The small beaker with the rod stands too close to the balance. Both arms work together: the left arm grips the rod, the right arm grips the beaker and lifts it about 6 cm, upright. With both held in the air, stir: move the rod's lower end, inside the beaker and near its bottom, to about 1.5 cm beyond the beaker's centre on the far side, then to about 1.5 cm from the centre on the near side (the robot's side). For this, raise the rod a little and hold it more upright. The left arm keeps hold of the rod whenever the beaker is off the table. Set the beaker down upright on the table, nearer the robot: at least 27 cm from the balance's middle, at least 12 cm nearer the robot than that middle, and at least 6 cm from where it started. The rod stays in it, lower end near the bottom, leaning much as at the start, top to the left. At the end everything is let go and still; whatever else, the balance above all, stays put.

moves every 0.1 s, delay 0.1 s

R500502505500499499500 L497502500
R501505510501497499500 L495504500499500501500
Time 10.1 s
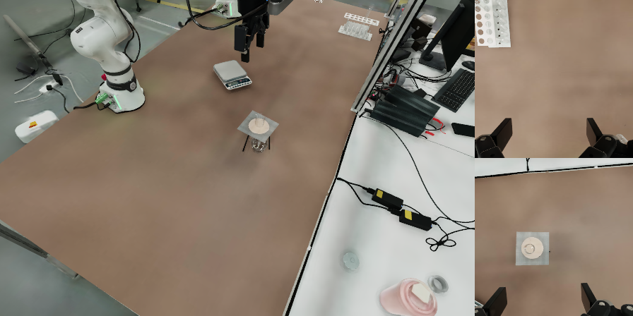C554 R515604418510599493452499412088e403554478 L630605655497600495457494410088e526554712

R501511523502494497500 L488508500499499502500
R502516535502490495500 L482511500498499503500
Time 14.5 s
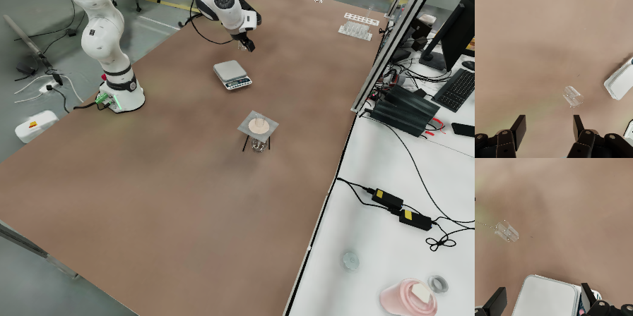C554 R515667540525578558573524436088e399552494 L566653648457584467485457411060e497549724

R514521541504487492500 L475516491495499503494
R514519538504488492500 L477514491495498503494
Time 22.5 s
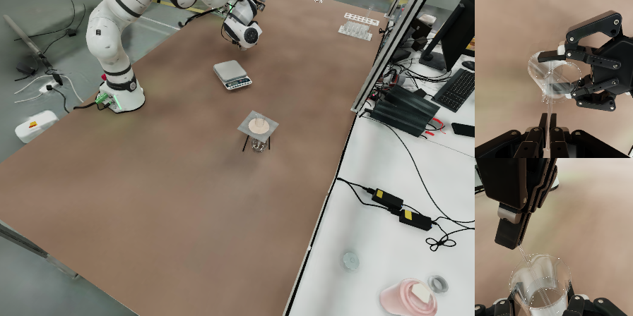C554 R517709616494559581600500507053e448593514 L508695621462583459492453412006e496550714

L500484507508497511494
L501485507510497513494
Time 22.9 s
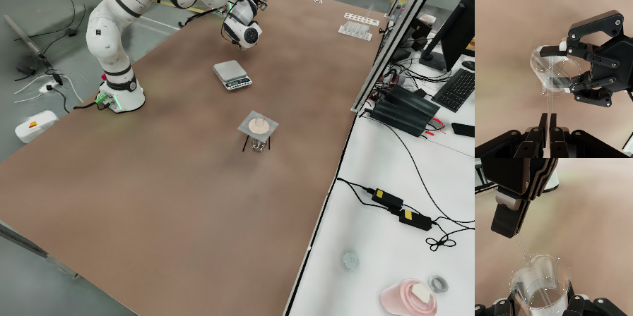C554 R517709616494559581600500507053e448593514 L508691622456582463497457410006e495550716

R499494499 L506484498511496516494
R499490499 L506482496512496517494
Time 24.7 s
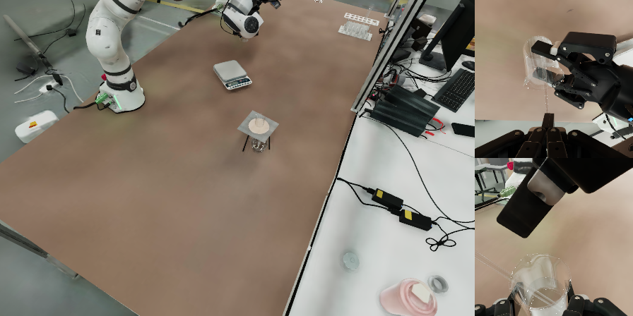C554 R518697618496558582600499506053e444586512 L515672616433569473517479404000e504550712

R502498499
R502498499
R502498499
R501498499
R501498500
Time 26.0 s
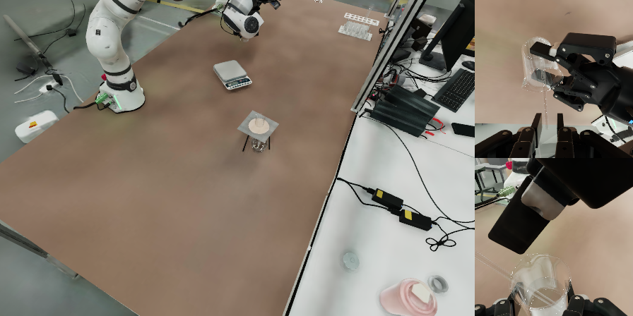C554 R518697618496558581600499505053e444586512 L515673615436571471519478404026e504550712

R501527500499497501490 L489517511505485482512
R502526501499497501490 L492512512505487484500
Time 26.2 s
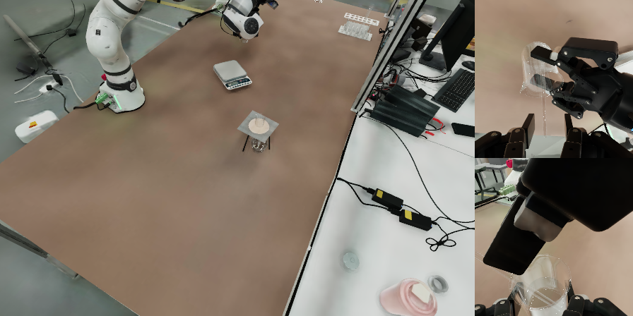C554 R518699618496558581600500505053e444587512 L513677614443576469523478405040e500550714

R503524501 L496509512504488485500
R503521501 L499508511504489487500
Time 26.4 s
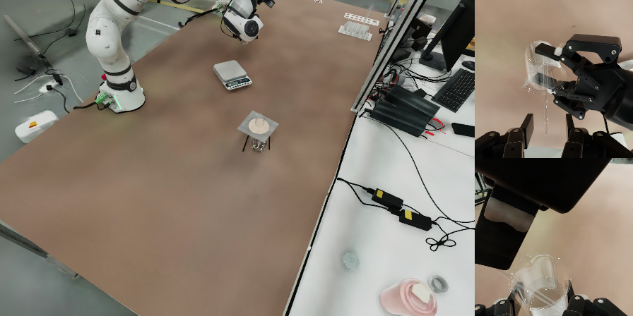C554 R518702618495558581600500506053e445589513 L511679615450580468526478406042e496550716

R502519501 L500508510503489488500
R502519500 L499508510503490489500
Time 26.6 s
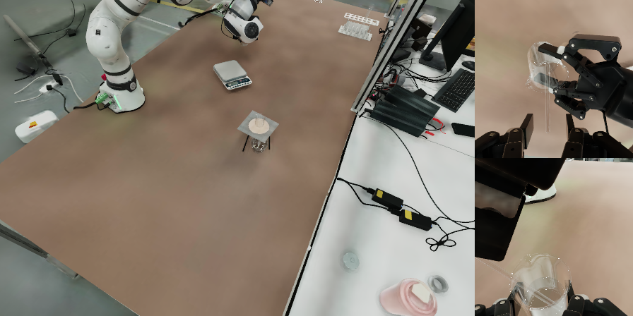C554 R518703618495558581600501506053e446590513 L511680615456583467528478407042e493550718

R502517500 L500507509503491491500
R502516500 L500506508502492491500
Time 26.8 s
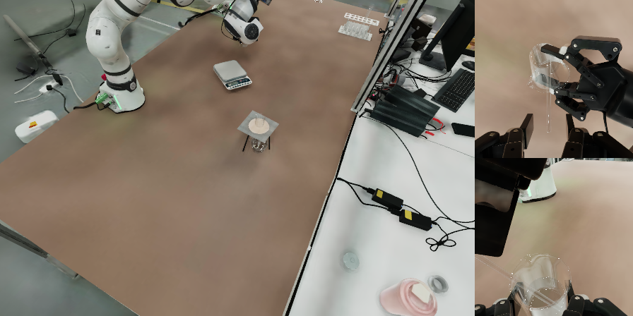C554 R518705618495558581600501506053e447591513 L510681616461586466531478407042e491550719

R502516500 L501506507502492492500
R502514500 L502504506502493493500
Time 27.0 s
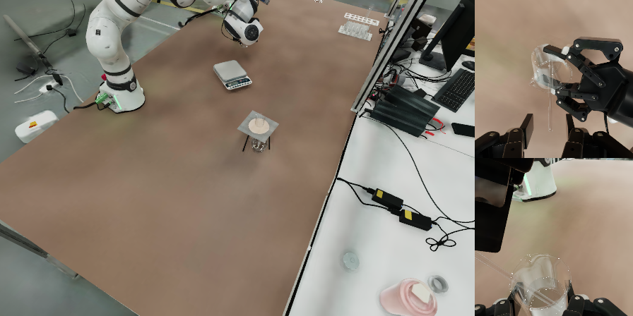C554 R518706618495558581600501506053e447592513 L510682616464587466532478408042e490550720

R502512500 L502502506502495495500
R502511500 L503500506501496496500
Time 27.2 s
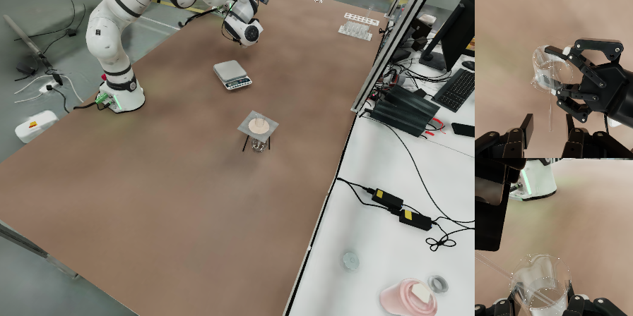C554 R518707618495558581600501506053e448592513 L509683617466588466533477408042e489550720

R502510500 L504500506501496497500
R502509500 L504500506501496497500
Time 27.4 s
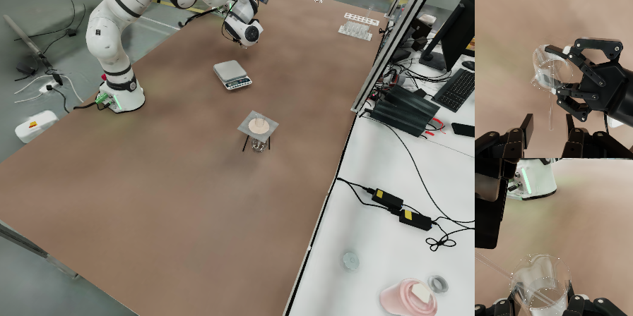C554 R518707618494558581600501507053e448593513 L509683617467588466534477409042e489550720

R501507501 L503500505501496497500
R500503501 L502500505500497497500
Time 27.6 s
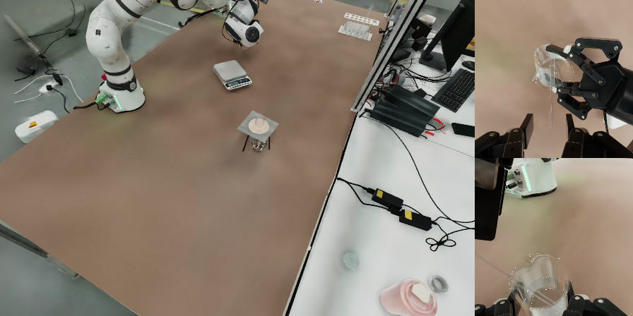C554 R519709617494558581600500507053e448594513 L510683617468588466535478409042e488550721

R499501502 L502499503
R499499501 L501499502
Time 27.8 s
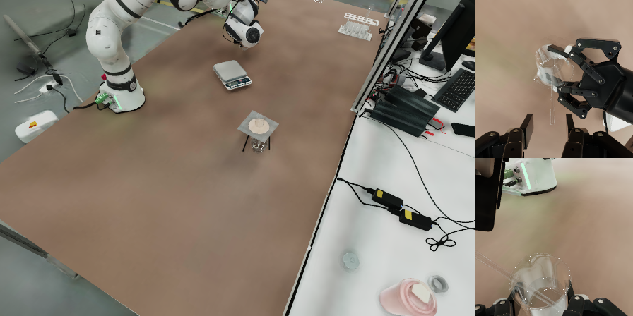C554 R519709617494559581600500508053e449595514 L510683618470589466536477409042e487550722

R498499501
R499499500
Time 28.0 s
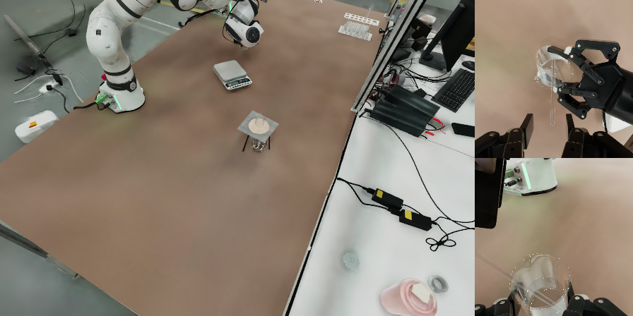C554 R519709618494559581600500508053e449595514 L510683618471589465536477410042e486550723

R499499499
R499499499
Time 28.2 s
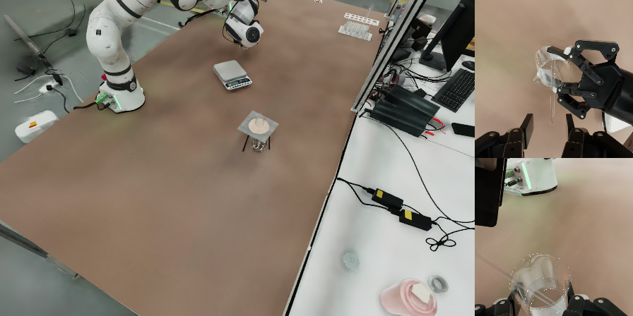C554 R519709618494559581600500508053e448595514 L510683618471589465536476410042e486551723

R499499499
R499499499
R499499499
R499499499
R499499499
R499499499 L498507496
L496512493
L494518491
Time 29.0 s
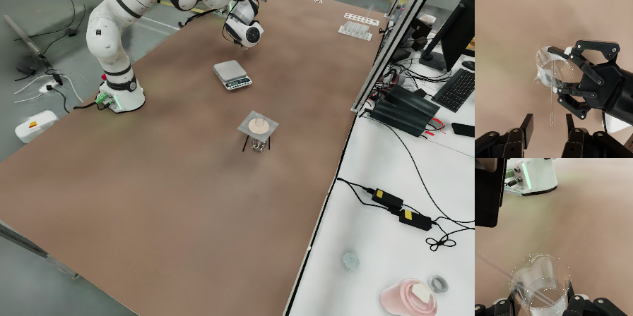C554 R519709618494559581600500508053e449595514 L510683618471589465537477410042e486550722

L493520489
L493519488
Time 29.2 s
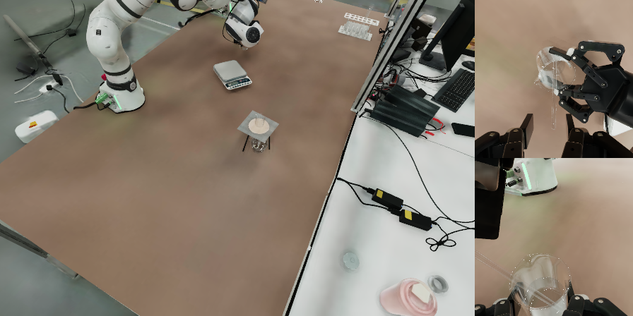C554 R519709618494559581600500508053e449595514 L509686618472589465537477410042e488550720

L494516488
L495511489
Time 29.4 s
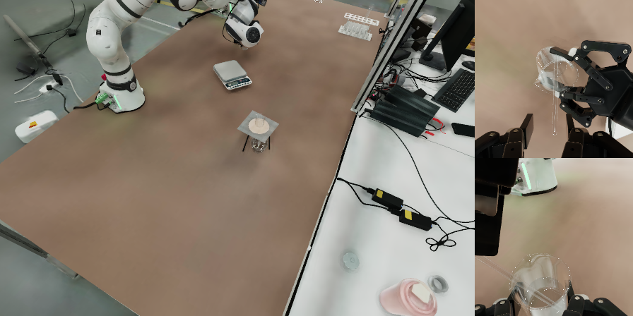C554 R519709618494559581600500508053e449595514 L508689617472590466538477410042e490550717

L496509490
L496508491
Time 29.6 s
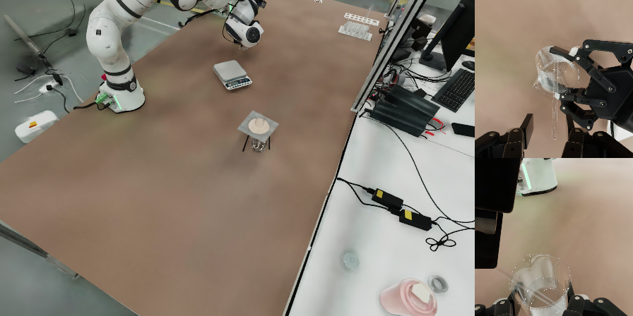C554 R519709618493559581600500508053e449595514 L508690616471590466538478410042e492550715

L496508491
L496509491
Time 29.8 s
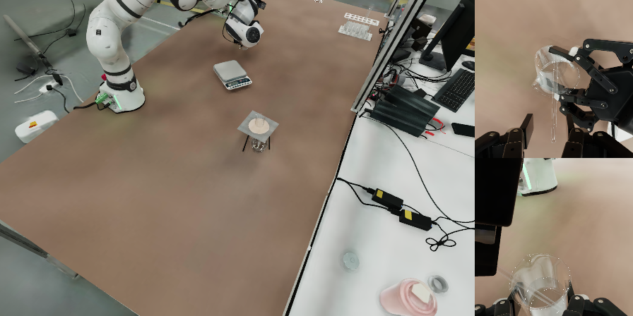C554 R519709618493559581600500508053e449595514 L508692616471589466538478410042e494550713

L496507492
L497505492
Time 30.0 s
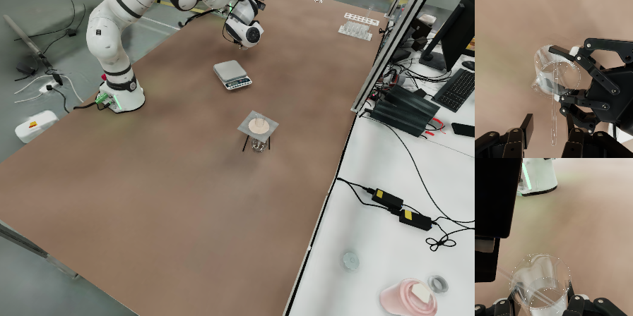C554 R519709618493559581600500508053e449595514 L507693615471589466538478410042e495550712

L498502493
L499500494
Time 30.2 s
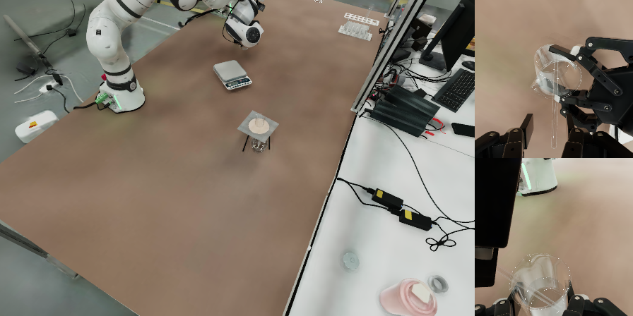C554 R519709618493559581600500508053e449595514 L507694615471589466538478410042e496550711

L499499495
L499500495499502499460
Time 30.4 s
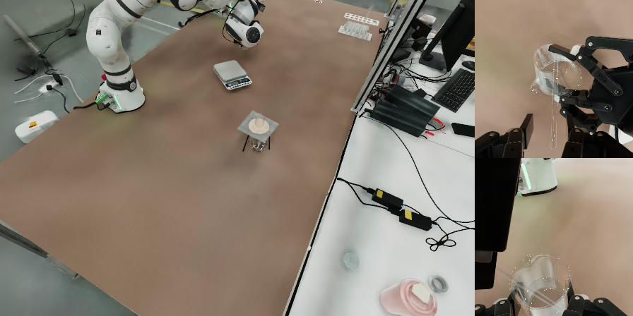C554 R519709618493559581600500508053e449595514 L507694615471589466538478410042e496550710

L499500495500502500460
L500501497500501500461
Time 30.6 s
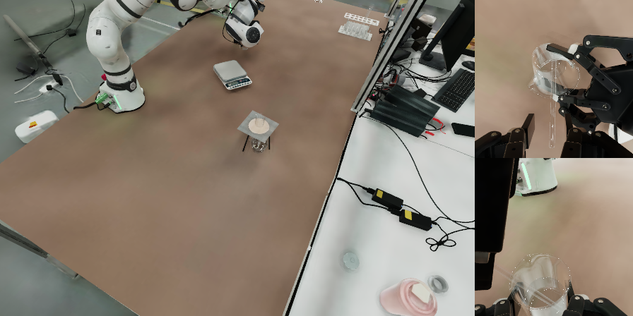C554 R519709618493559581600500508053e449595514 L506694614471589466537477410034e496550710

L501501498500501500471
L501501500500501500480
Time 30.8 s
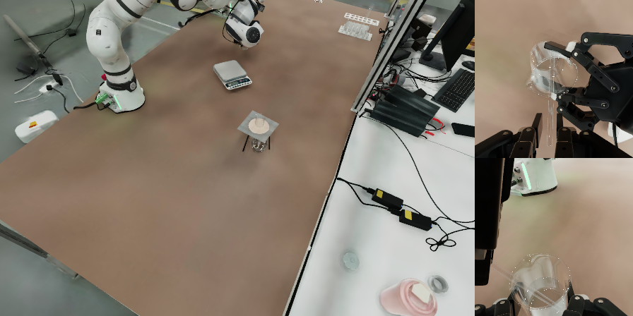C554 R519709618493559581600500508053e449595514 L506694613471589466537477410015e497550710

L501501500500501500490
L501500501500501500494
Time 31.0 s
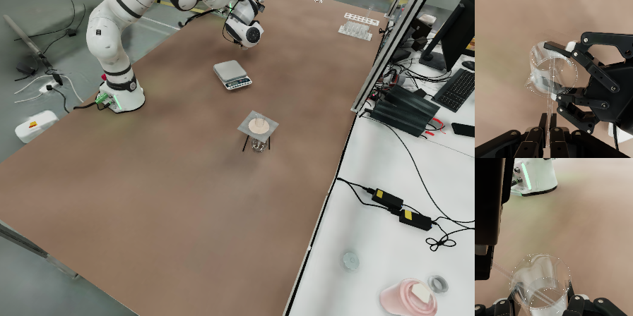C554 R519709618493559581600500508053e449595514 L506694613471589466536477410006e497550709

L502500501500500500494
L502500501500500500494
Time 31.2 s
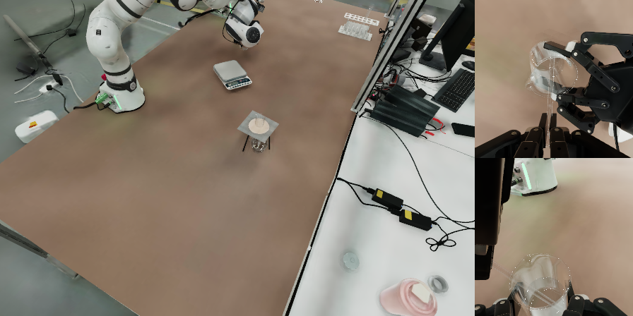C554 R519709618494559581600500508053e449595514 L506694613471589466536477410006e497550709

hold
hold
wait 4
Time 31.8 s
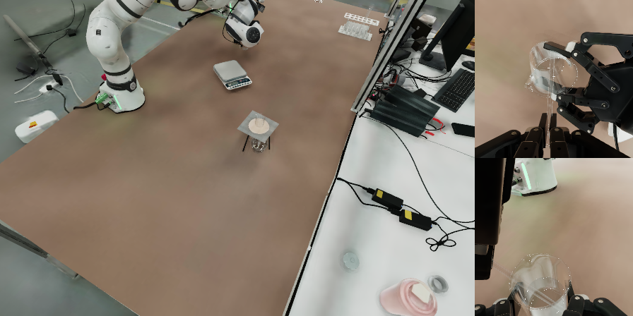C554 R519709618493559581600500508053e449594514 L506694613470589466536477410006e497550709

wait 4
L500499501
L500497501
L498494502
L497491503
L497489504500501502494
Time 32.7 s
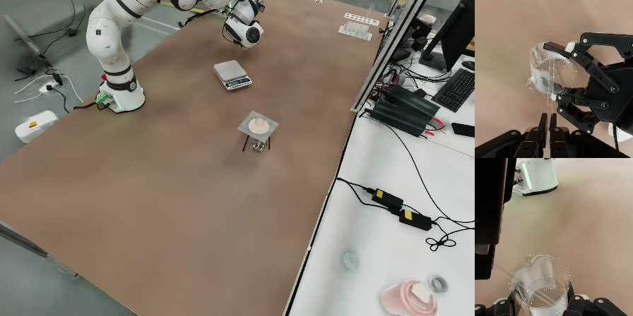C554 R518709618493559581600500508053e448594514 L506694613470589466536477410006e497550709

L496487505500502504494
L498486507499503507494
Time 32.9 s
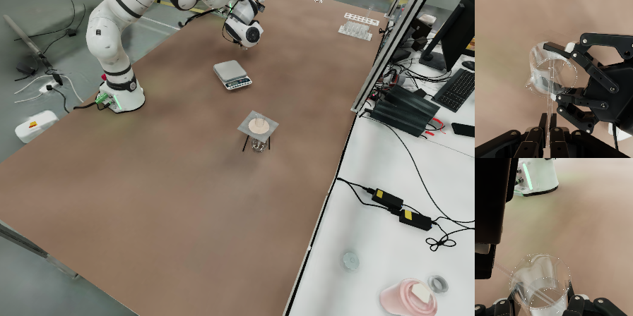C554 R518709618493559581600500508053e448594514 L506693613469589466536478409006e497550710

R503501500 L498486508498504509494
R504502498 L500487509497505511494
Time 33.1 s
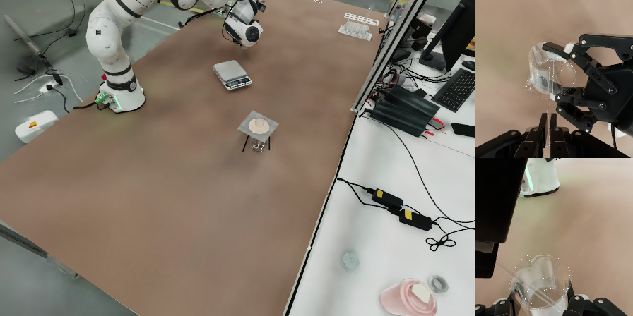C554 R518708618493558581600500509053e448594514 L506692614466587466536478409006e497550711

R504503497 L500487509497505513494
R504502497 L502487508497506514494
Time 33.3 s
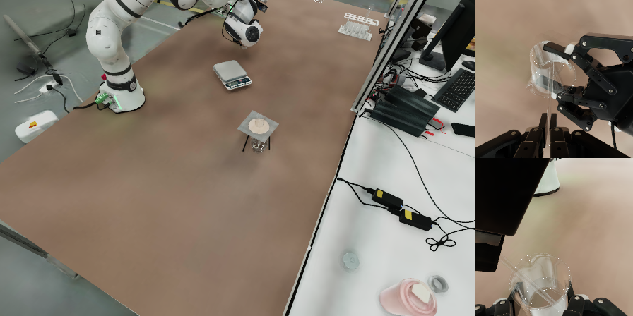C554 R518708618493558581600500508053e448594514 L507691615460585465535479409006e497550712

R503502498 L503487506497506514494
R502498499 L504484504497506514494
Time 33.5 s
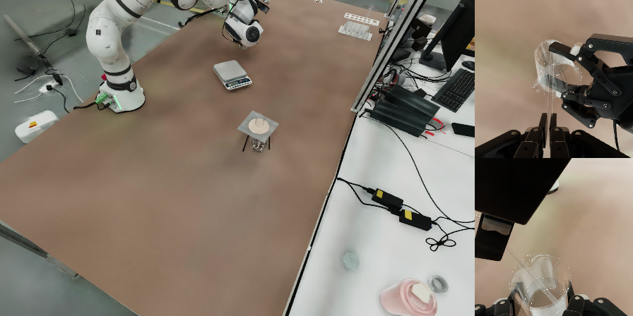C554 R518708618493558581600500508053e448594514 L508690617454582465535480408006e499550712

R501495500 L505481502497506514494
R501489500 L506477500497507515494
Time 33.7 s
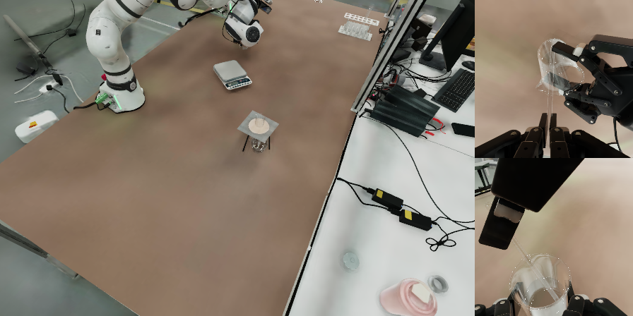C554 R518708618493558581600500508053e448594513 L509688618448578465534481408006e500550712

R501482500 L506474499497507515494
R500477500 L507472499497507515494
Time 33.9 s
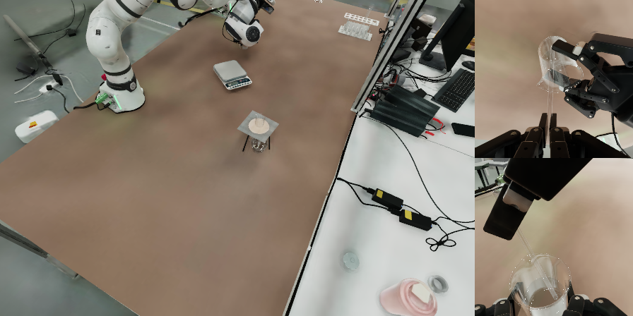C554 R519707618494558581600500508053e448593513 L511685619442574465533481407006e502550712

R498474500 L507471498497507515494
R496473499 L506471499497507514494
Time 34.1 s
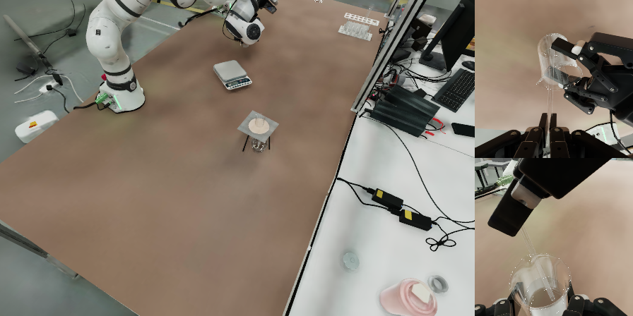C554 R520704618494558581600500507053e447592513 L513682620437569465532482407006e504550712

R495473499 L506471498498506514494
R494476499 L503473498499506511494
